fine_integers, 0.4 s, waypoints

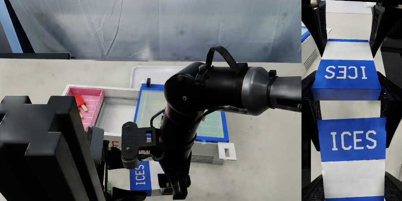R 140 -66 138, 3 14 -99, 99 12 4, 63. L 134 -14 126, 13 -95 -28, -99 -12 -3, 63. Camera -157 -48 592, 75 2 -66, 3 -100 0
13960,-6632,13773,-20287,-22957,-1849,6307,13411,-1420,12562,15090,-13660,11649,6323

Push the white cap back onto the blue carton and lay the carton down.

13843,-6572,13795,-20285,-22968,-1812,2190,13491,-1539,12724,15090,-13660,11649,8382
